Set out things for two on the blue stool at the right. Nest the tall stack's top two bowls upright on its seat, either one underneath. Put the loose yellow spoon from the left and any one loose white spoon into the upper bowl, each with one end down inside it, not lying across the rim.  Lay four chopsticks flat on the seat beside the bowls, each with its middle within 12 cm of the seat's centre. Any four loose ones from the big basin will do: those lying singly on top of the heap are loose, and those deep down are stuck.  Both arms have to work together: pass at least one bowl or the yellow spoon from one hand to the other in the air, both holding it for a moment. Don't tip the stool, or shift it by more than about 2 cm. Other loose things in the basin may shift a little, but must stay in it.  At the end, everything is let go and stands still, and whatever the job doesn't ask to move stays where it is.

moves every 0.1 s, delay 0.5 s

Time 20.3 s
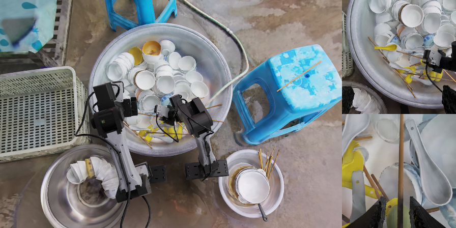C574 R485816334438578510519503598028 L453715320495588547600501509094

R497504493500498499471
R497504493500498499471
R497503493500498499490
R497503493500498499495
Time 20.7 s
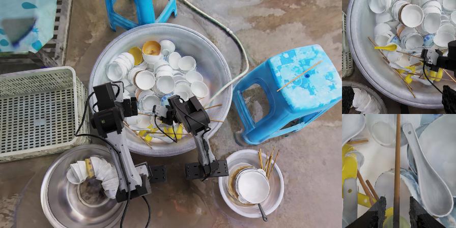C574 R483818336436576512520501598028 L453715320495588547600501509094

R497503493500498499495
R497503493500498499495
R497503493
R497503493
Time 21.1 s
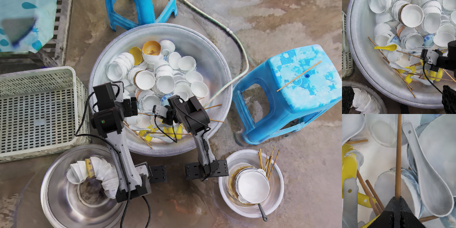C574 R483818336437576512520501598005 L453715320495588547600501509094

R497503493
R498503493
R500503494
R501503494
R501503494
R501503494
R501503494
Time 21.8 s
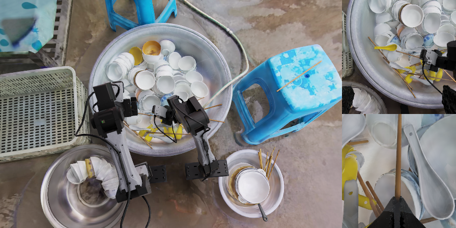C574 R482818336437576512519500598005 L453715320495588547600501509094

R501503494
R501503494
R501503494
R501503494
R501503494
R507494495
R512485496
R521468497
R529450500499501500495
R539432507501508502495
R545423511503514503495
R552422508502521504495
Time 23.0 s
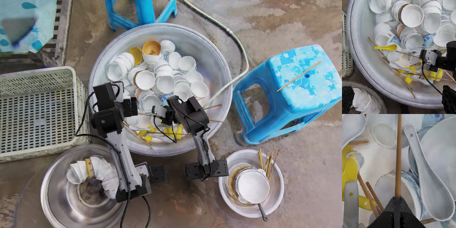C574 R482818335437576512519500598005 L453715320495588547600501509094

R556424506502526504495
R560427506501531504495
R562428506500534503495
R563430506499536503495
